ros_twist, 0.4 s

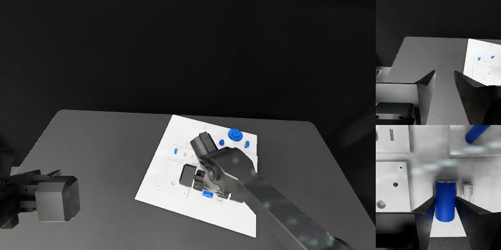R 412 -90 38, 16 -5 -99, -29 -96 0, 30. L 356 257 270, 76 2 -66, 1 -100 -1, 32. Camera 234 16 581, 62 -6 -78, -2 -100 6

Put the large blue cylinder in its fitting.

right_twist: {linear: {x: 0.000, y: -0.001, z: -0.009}, angular: {x: 0.00, y: 0.00, z: 0.00}}
right_gripper: {position: 0.025}
left_twist: {linear: {x: 0.000, y: 0.000, z: 0.000}, angular: {x: 0.00, y: 0.00, z: 0.00}}
left_gripper: {position: 0.032}
